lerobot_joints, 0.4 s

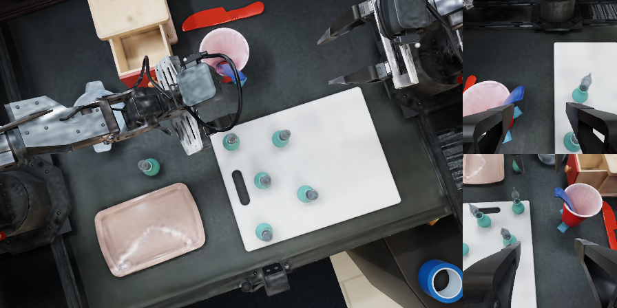R joints -5 -48 51 0 36 -3, 29 -184 239, 8 77 -64, 100 -6 5, 61. L joints 5 -4 29 1 12 3, 40 -12 185, 6 -78 -63, -100 -4 -5, 61. Camera -106 25 753, 8 -3 -100, -32 -95 0
{"right_j1.pos": -5.5, "right_j2.pos": -47.8, "right_j3.pos": 50.6, "right_j4.pos": -0.1, "right_j5.pos": 36.2, "right_j6.pos": -3.5, "right_grip.pos": 100, "left_j1.pos": 4.7, "left_j2.pos": -3.7, "left_j3.pos": 29.3, "left_j4.pos": 0.7, "left_j5.pos": 12.3, "left_j6.pos": 2.7, "left_grip.pos": 99}

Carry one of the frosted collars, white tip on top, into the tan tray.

{"right_j1.pos": 1.4, "right_j2.pos": -62.4, "right_j3.pos": 56.5, "right_j4.pos": -0.2, "right_j5.pos": 45.4, "right_j6.pos": -0.3, "right_grip.pos": 100, "left_j1.pos": 0.5, "left_j2.pos": 7.2, "left_j3.pos": 9.4, "left_j4.pos": 0.1, "left_j5.pos": 32.8, "left_j6.pos": 1.4, "left_grip.pos": 99}
